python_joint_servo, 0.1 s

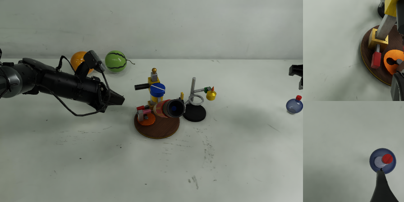R joints -9 118 -95 -5 40 9, 522 -386 125, 51 -13 -85, -25 -97 0, 30. L joints -2 133 -101 -67 58 96, 516 102 80, 26 -79 -55, -90 -40 14, 0. Camera 18 28 527, 74 -2 -67, -1 -100 1
right.servo_j([-0.149, 2.058, -1.663, -0.091, 0.702, 0.162])
right.gripper.move(0.030)
left.servo_j([-0.039, 2.325, -1.761, -1.169, 1.009, 1.679])
left.gripper.move(0.000)

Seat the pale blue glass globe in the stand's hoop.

right.servo_j([-0.159, 2.075, -1.674, -0.082, 0.730, 0.154])
right.gripper.move(0.031)
